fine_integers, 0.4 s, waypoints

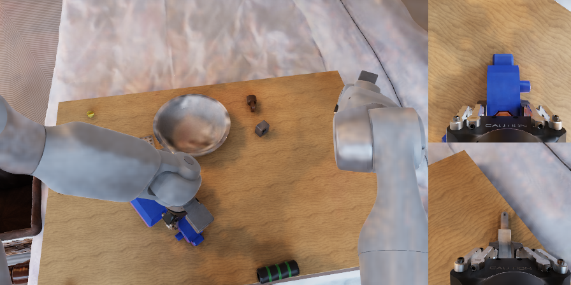R 735 -432 88, 45 -25 -86, -46 -89 2, 19. L 384 76 108, 6 4 -100, -65 76 -1, 42. Camera 86 -6 977, 53 0 -85, 0 -100 0
73453,-43172,8792,28124,-6737,7732,1887,38402,7603,10823,-10714,28787,222,4207

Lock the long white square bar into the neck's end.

72870,-42703,11978,28219,-7928,7573,424,38789,6782,14473,-11634,28778,-437,2782
